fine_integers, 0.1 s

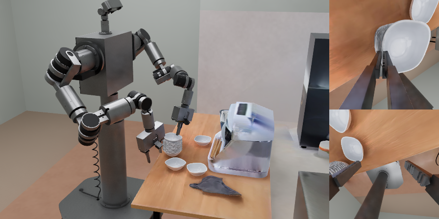R 383 -281 138, 5 23 -97, -33 -92 -23, 78. L 393 57 116, -15 -30 -94, -32 -89 33, 3. Camera 937 -1682 922, -32 88 -34, 94 34 0
38318,-28123,13843,-28659,4954,-187,7788,39331,5694,11580,27678,-4986,-1441,348

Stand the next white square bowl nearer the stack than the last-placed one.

38320,-28124,13826,-28660,4959,-185,7775,39440,5738,12980,27712,-4939,-1484,0
